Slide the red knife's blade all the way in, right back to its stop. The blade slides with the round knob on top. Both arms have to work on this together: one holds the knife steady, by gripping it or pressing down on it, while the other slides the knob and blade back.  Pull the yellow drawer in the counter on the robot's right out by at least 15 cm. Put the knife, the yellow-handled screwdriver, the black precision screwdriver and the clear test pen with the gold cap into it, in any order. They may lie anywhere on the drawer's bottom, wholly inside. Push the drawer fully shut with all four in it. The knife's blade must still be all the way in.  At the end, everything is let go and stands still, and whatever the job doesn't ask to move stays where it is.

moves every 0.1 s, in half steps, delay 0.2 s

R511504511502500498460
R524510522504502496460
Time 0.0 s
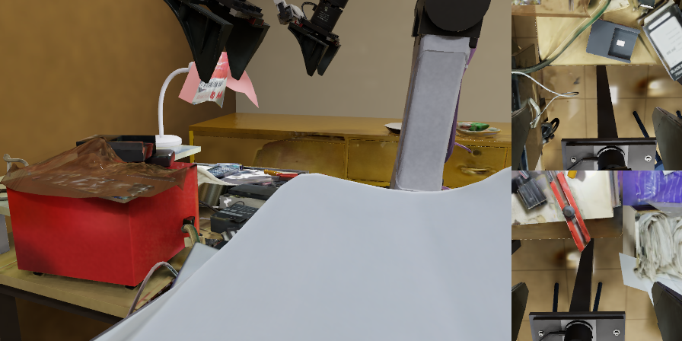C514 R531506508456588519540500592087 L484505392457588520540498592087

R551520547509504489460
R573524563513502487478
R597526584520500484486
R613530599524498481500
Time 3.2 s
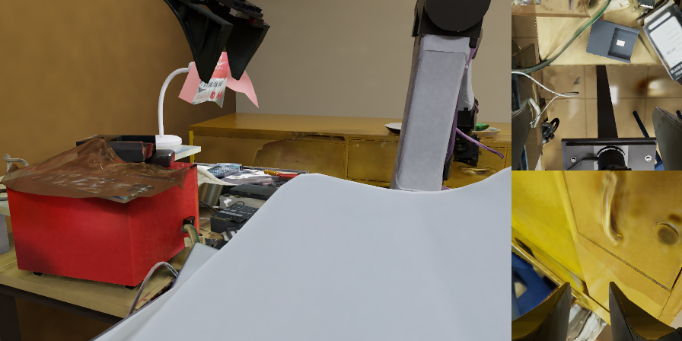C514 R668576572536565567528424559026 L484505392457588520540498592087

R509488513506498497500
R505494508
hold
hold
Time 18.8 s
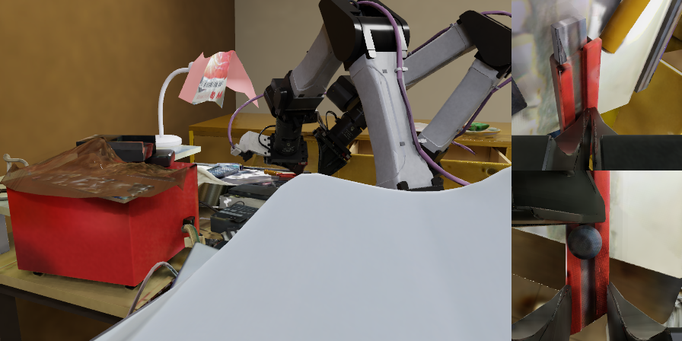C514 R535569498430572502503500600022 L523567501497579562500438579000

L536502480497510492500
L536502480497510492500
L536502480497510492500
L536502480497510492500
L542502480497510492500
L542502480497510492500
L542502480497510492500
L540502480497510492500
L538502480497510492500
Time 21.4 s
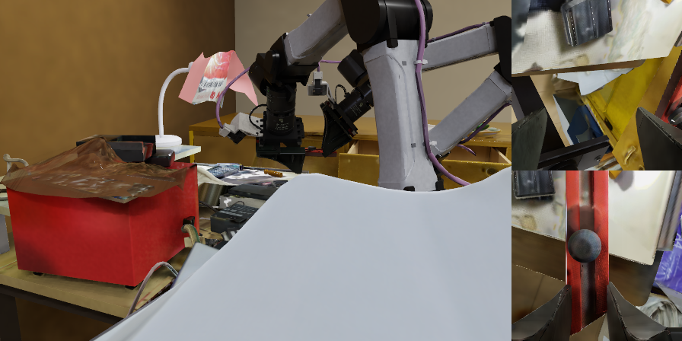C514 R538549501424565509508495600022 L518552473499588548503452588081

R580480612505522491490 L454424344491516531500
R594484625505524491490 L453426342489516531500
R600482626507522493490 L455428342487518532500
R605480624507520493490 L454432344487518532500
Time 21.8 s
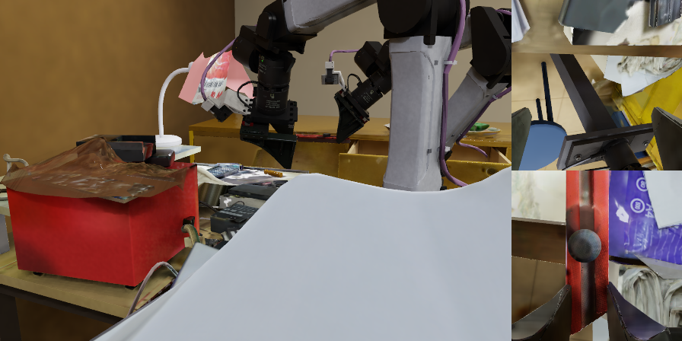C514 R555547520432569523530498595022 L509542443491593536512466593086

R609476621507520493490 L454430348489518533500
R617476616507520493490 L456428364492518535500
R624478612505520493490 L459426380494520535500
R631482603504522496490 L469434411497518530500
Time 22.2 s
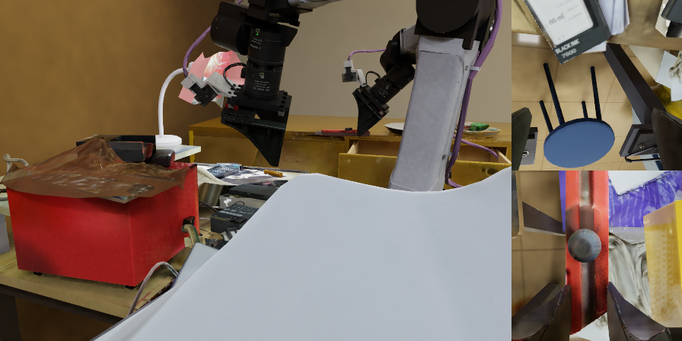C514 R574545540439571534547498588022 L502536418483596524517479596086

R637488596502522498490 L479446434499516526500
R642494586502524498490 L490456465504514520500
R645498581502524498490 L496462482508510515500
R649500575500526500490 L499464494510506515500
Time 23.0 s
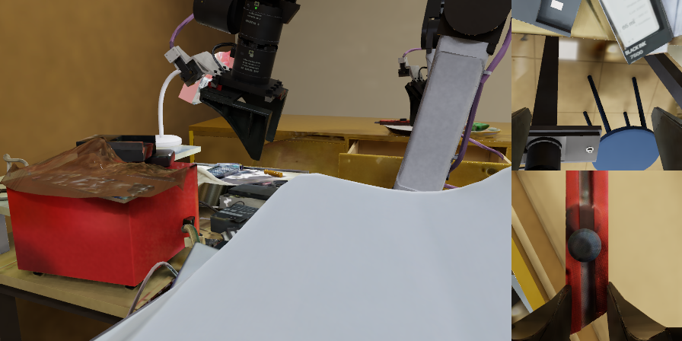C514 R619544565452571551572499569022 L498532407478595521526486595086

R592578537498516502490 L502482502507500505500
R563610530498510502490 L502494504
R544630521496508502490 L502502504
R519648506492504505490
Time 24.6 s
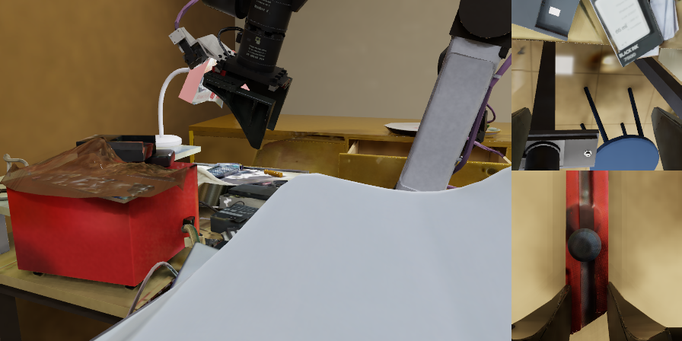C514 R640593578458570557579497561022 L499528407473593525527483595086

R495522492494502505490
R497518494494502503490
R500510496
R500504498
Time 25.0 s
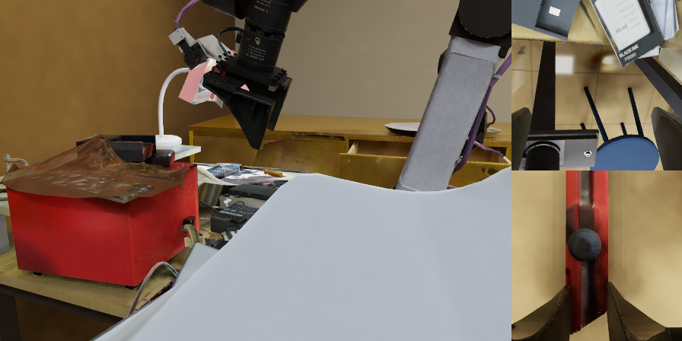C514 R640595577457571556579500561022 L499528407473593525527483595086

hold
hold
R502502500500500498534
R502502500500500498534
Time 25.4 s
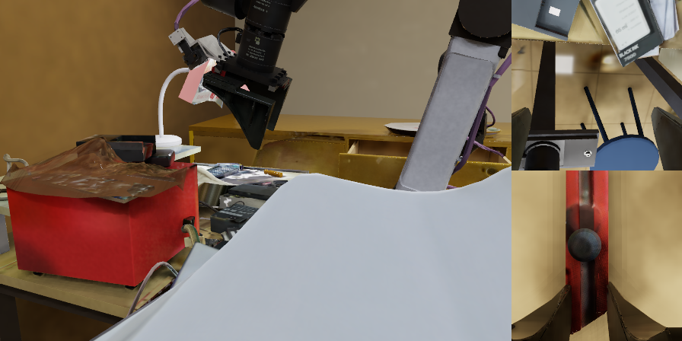C514 R639596577457571556580500560022 L499528407473593525527483595086

R504502500500500498528
hold
hold
hold
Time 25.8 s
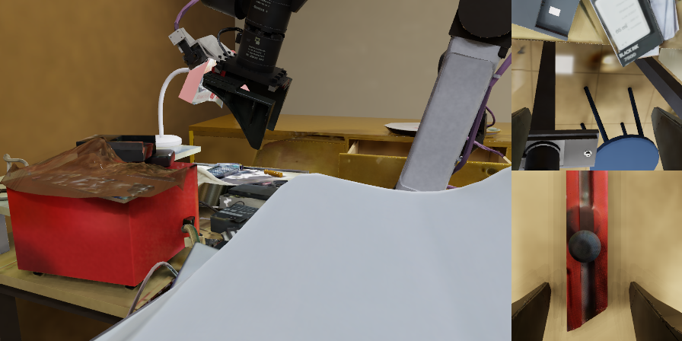C514 R639596577457571556580500560055 L499528407473593525527483595086

hold
R504488504502500498500
R505474510506500495500
R505452512508500495500
R507430513507500493500
R507388511508500495500
R510346515508500495500
R508310519511500493500
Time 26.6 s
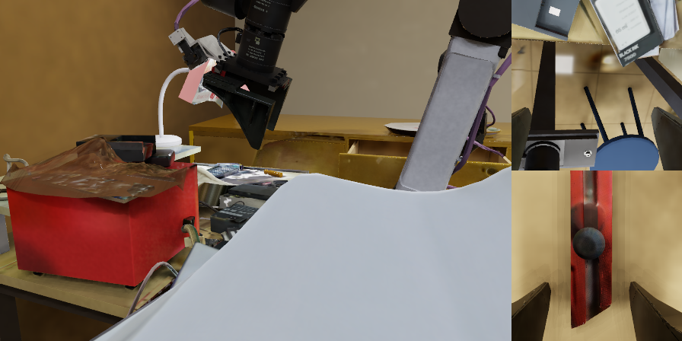C514 R639593575456572553580504560055 L499528407473593525527483595086

R504296520513500491500
R477314510509498491485
R452340503507496489485
R413384495503494490491
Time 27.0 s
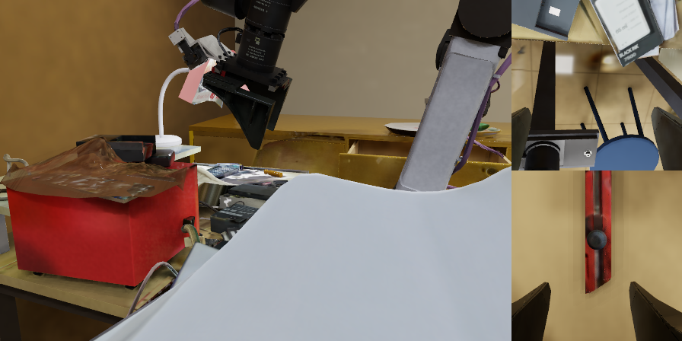C514 R639567576457572554580503560050 L499528407473593525527483595086

R388416488501494488500
R360448472495494488500
R347472462491496489500
R344484454491498489500
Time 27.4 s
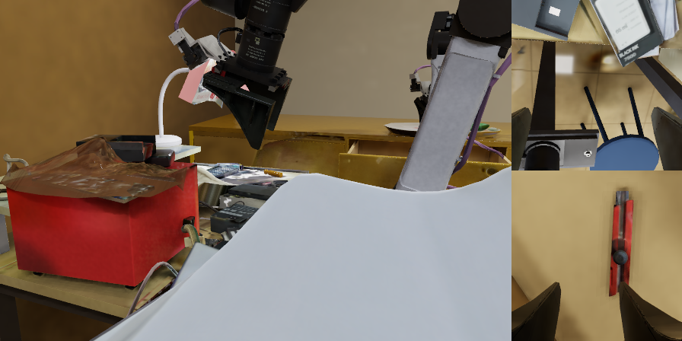C514 R622554575457574551576499565041 L499528407473593525527483595086

R348486450491500489500
R353486445493502491500
R355488443495504492500
R358490434497506494500
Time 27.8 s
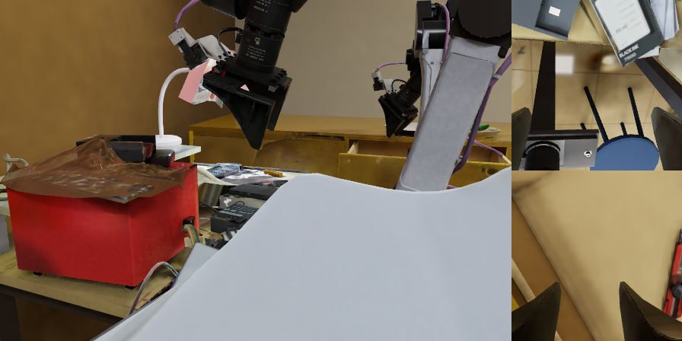C514 R594553569458579545570497571041 L499528407473593525527483595086

R362492430500508496500
R368494425502510498500
R371496421504512500500
R376498414504512504500
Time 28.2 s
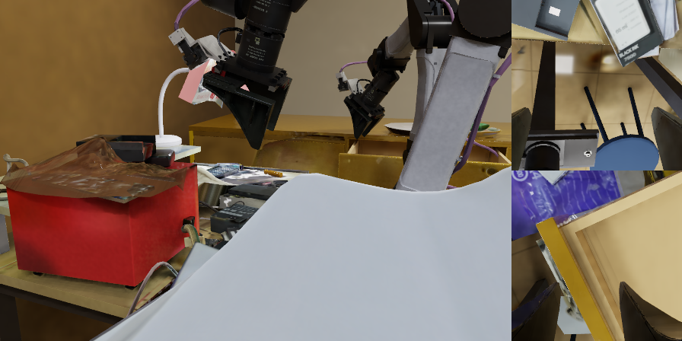C514 R567552560458580543567495574041 L499528407473593525527483595086

R380498410505514508500
R386498405505514512500
R390498405506516515500
R393498403504516518500
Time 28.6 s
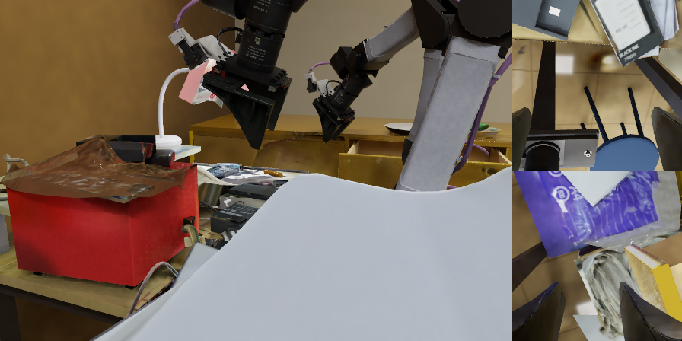C514 R543553545454577545564494576041 L499528407473593525527483595086

R395496402504516520500
R399496402504516522500
R401494404505518526500
R419496416504518524500
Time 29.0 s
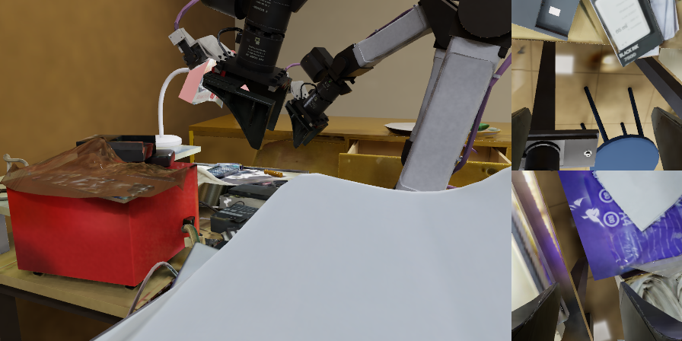C514 R520553528445570545562499578041 L499528407473593525527483595086

R432498429504518520500
R457508450501518514500
R470512465501516510500
R493508487501514506500
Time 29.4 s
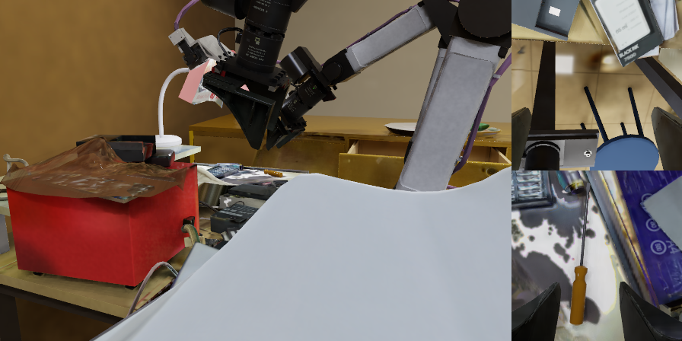C514 R504552513437561547563505578041 L499528407473593525527483595086

R504506498502512502500
R510504503502510500500
R510506501502506500500
R508506499
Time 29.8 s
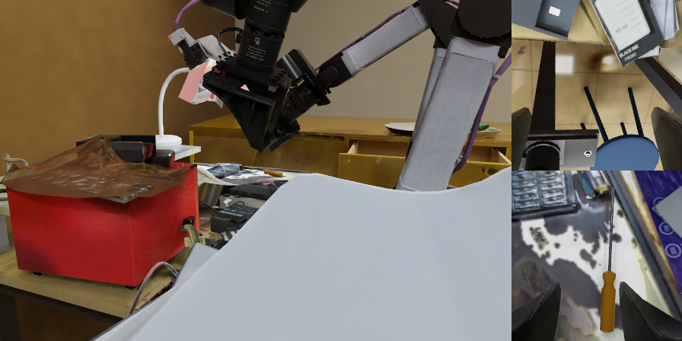C514 R502552511437560550566507575041 L499528407473593525527483595086

R508506499
R506502499
R504500500
hold
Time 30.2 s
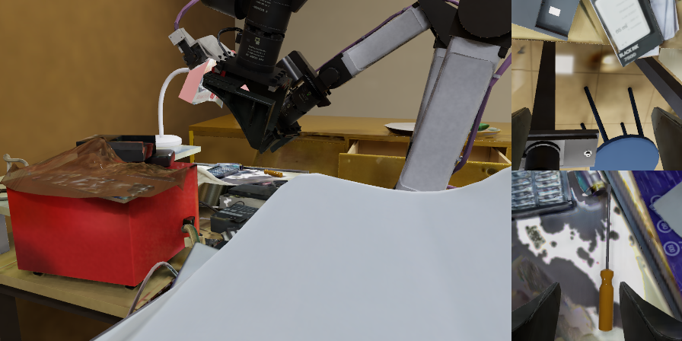C514 R503553511439560551567506574041 L499528407473593525527483595086

R502496500
R500494500
R500494500
R500494500
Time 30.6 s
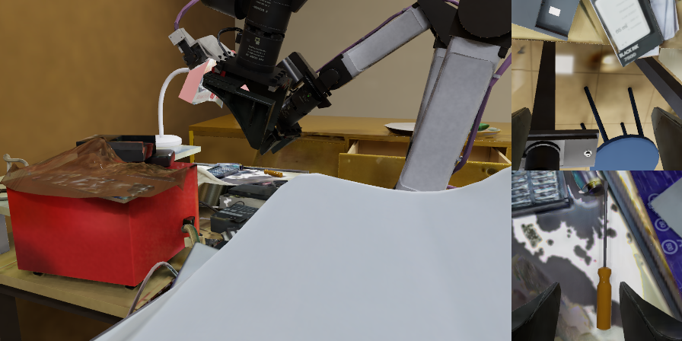C514 R503553511439560551568506574041 L499528407473593525527483595086

R500494500
R500494500
hold
hold
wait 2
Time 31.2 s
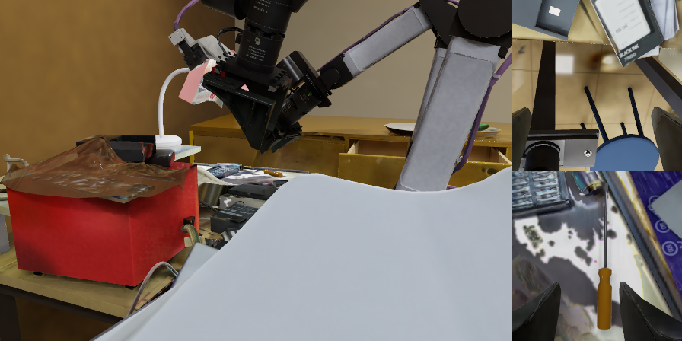C514 R503553511439560552568506573041 L499528407473593524527483595086

R502512500500502496500
R504524502497502492500
R508544501495504486500
R514564503494504481500
R516576502492504477500
R516576500494504477500
R514566501494504479500
R514560501494502481500
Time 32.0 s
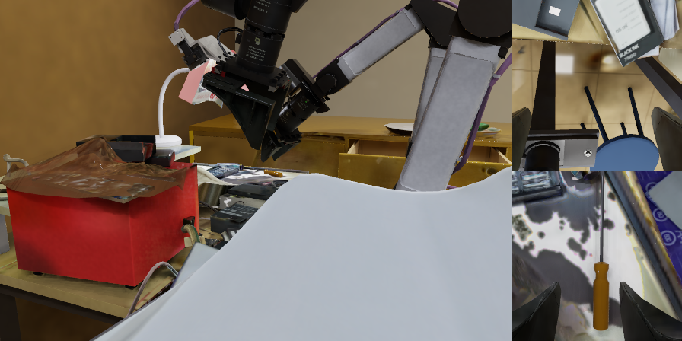C514 R504560511444565550568503573041 L499528407473593524527483595086

R512544501495502486500
R510532501497502490500
R508524501497502492500
R508524501497502492500
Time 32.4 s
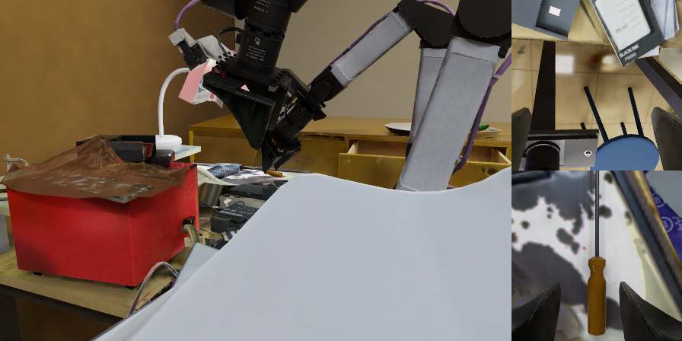C514 R505565511447569549569500573041 L499528407473593524527483595086

R508522501497502492500
R508522503497502492500
R506518503497502494500
R504510502
R504506500
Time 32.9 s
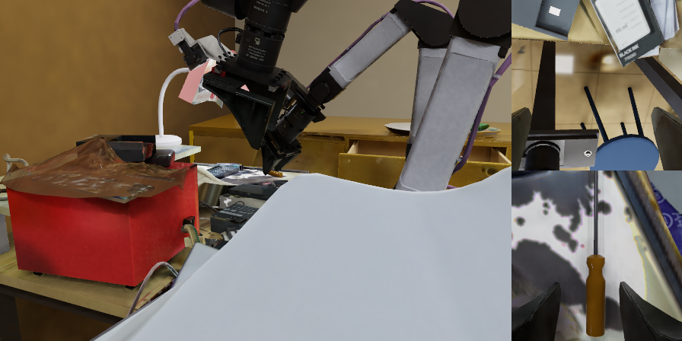C514 R505567511449571549569500573041 L499528407473593524527483595086

hold
hold
hold
R500500500500500500460
R500500500500500500460
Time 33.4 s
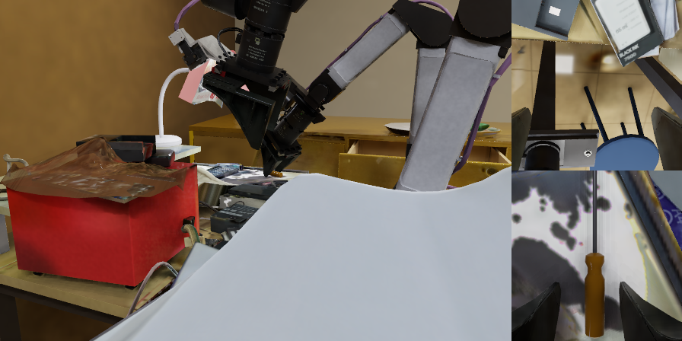C514 R506568511449571549569499572041 L499528407473593524527483595086

R500500500500500500480
R500500500500500500486
R500500502500500500486
R500500502500500500486
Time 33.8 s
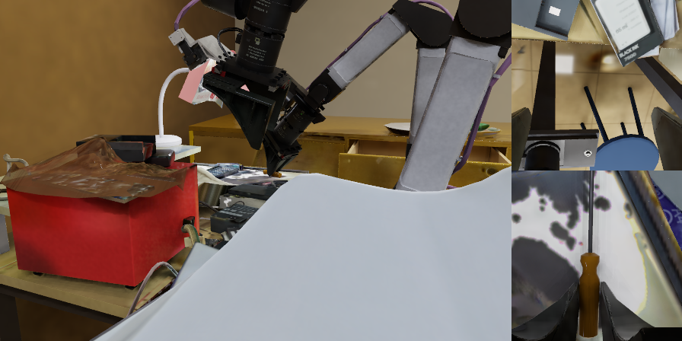C514 R506568511449571549569499572014 L499528407473593524527483595086

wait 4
R498484502502500504490
R496468502503500510490
R496430502505500514490
R496390502506500517490
R502366516506500515490
R503354532506500515490
R528382553503498510490
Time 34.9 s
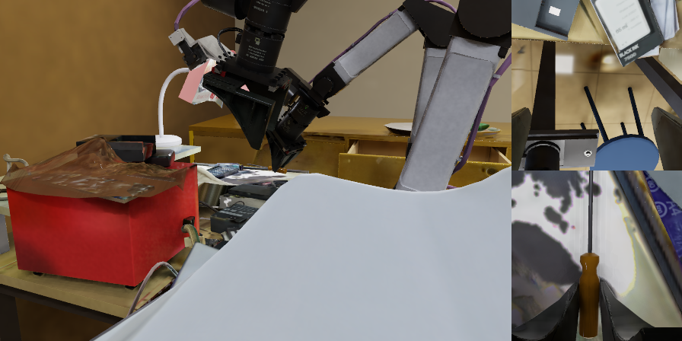C514 R510561510451572549570499572014 L499528407473593524527483595086

R549414565502494502490
R577442578499492494490
R589454585499488492490
R598454590499484492490
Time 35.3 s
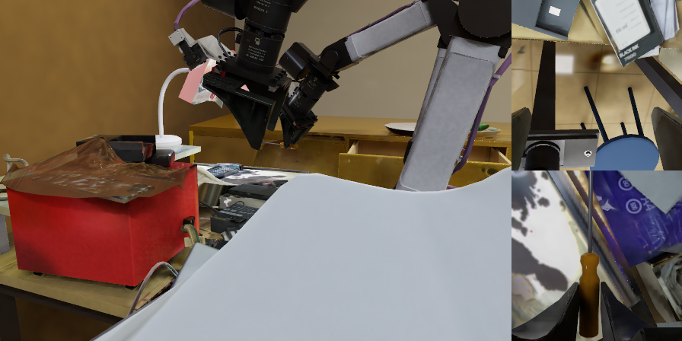C514 R521551521458576549574497567014 L499528407473593524527483595086

R600452588501480494490
R602450588502478496490
R601452586502478498490
R603456586504476500490
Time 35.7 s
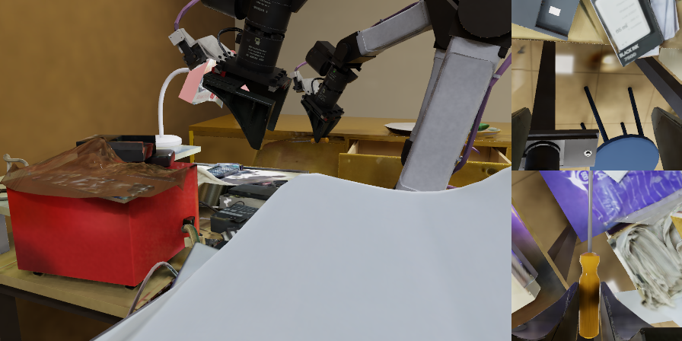C514 R547549539469584545577495564014 L499528407473593524527483595086

R607464583502476500490
R613466579502476502490
R615464578505476506490
R620464572509476509490
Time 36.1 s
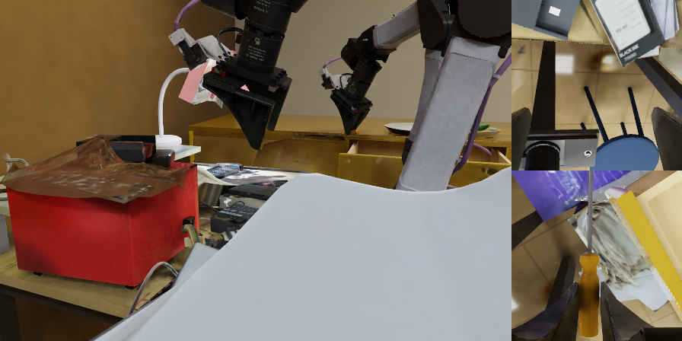C514 R568548549472588539577496563014 L499528407473593524527483595086

R622464570513478511490
R625468563517480512490
R629470561522482514490
R632474555524484514490
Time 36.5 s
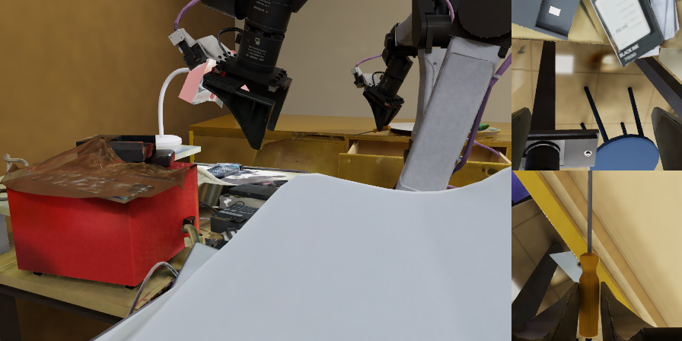C514 R594547558469588537578501562014 L499528407473593524527483595086

R634474552526486513490
R636476548528488513490
R640478548532490513490
R637486544533492513490
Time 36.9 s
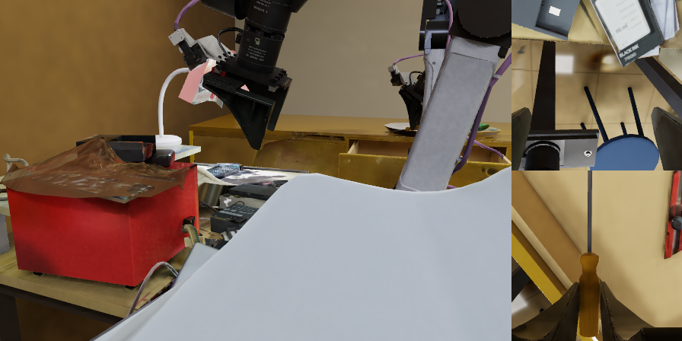C514 R620547563465585540580505560014 L499528407473593524527483595086

R633492542533492513490
R609520541531492511490
R589546541531492507490
R552578537525490505490
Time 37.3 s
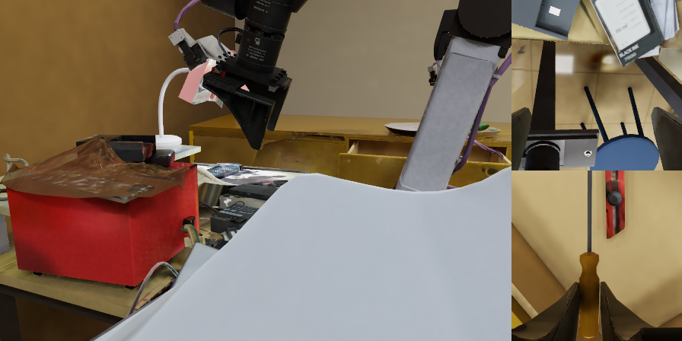C514 R646551566461578549582505557014 L499528407473593524527483595086

R534594539523490504490
R509610529517490504490
R494626521509492507490
R488622515507494507490
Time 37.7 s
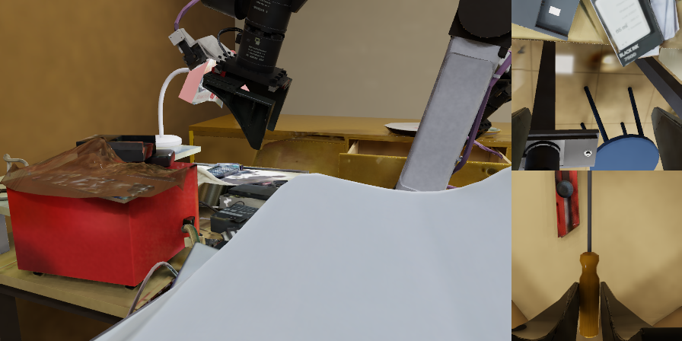C514 R655567570461574555581500558014 L499528407473593524527483595086

R487608513507494507490
R486582516507494507490
R488562519507494505490
R488546523507494505490
